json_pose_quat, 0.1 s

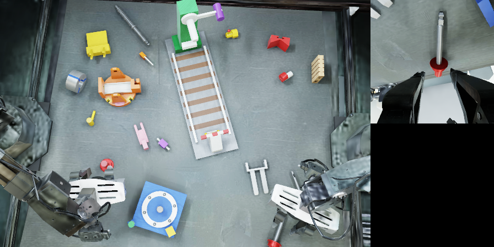R -200 -231 67, -37 18 -91, -39 -92 -2, 33. L -89 215 72, 50 4 -87, 11 -99 2, 40. Camera -184 7 948, 25 1 -97, 5 -100 1
{"right": {"position": [-0.200, -0.231, 0.067], "rotation": [0.053, -0.958, 0.193, 0.203], "gripper": 0.033}, "left": {"position": [-0.089, 0.215, 0.072], "rotation": [0.004, -0.964, -0.054, -0.260], "gripper": 0.040}}

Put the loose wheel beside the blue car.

{"right": {"position": [-0.199, -0.235, 0.061], "rotation": [0.044, -0.959, 0.195, 0.200]}, "left": {"position": [-0.085, 0.216, 0.066], "rotation": [0.015, -0.965, -0.048, -0.256], "gripper": 0.041}}
